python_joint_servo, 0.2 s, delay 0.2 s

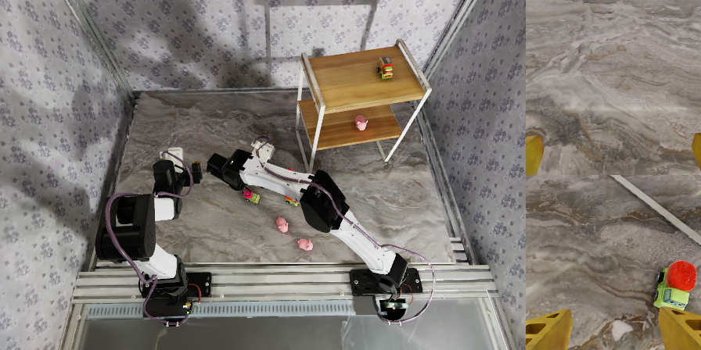R joints 58 144 129 -75 47 90, 358 42 73, 62 -40 -68, -53 -85 1, 57. L joints 2 90 23 38 1 1, 381 325 61, 87 4 -49, 4 -100 -2, 93. Camera -149 33 951, 48 1 -88, -1 -100 -2
right.servo_j([1.018, 2.521, 2.248, -1.314, 0.828, 1.568])
right.gripper.move(0.057)
left.servo_j([0.031, 1.567, 0.398, 0.667, 0.016, 0.017])
left.gripper.move(0.093)

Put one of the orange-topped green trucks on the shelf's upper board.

right.servo_j([1.036, 2.517, 2.287, -1.360, 0.781, 1.578])
right.gripper.move(0.058)
